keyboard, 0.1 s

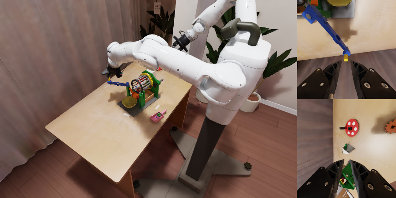R 175 635 1172, -66 75 2, 70 64 -32, 17. L -256 668 923, -35 86 36, -70 1 -71, 26. Camera 856, 0 69 72, 100 0 0

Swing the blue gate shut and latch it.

R> x1 L> a2 f3 w2 x1
